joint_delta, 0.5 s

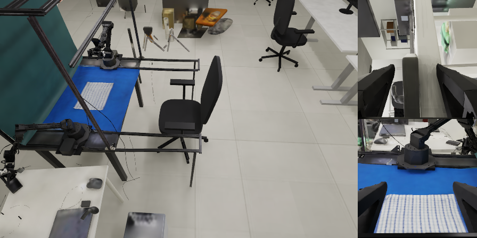R joints 0 -55 70 -1 -15 -1, -1 -183 290, 1 100 0, 100 -1 6, 66. L joints 120 65 -16 89 89 -49, 321 889 -17, -51 86 -4, 0 -4 -100, 41. Camera -878 1291 1326, 4 -62 -78, -100 -7 0

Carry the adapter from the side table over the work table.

L502493502499500500495
